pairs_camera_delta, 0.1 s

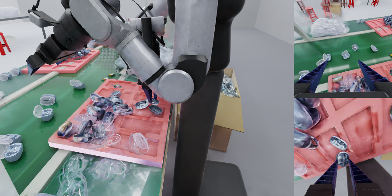R 23 6 774, 3 90 43, 58 -37 73, 34. L -322 -98 585, -75 37 54, 37 -44 82, 103. Camera 436, 0 -88 -47

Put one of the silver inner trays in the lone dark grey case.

R: position x=+7 y=+8 z=-11 rotation rx=-0.9 ry=+8.9 rz=+4.6 grip=-34
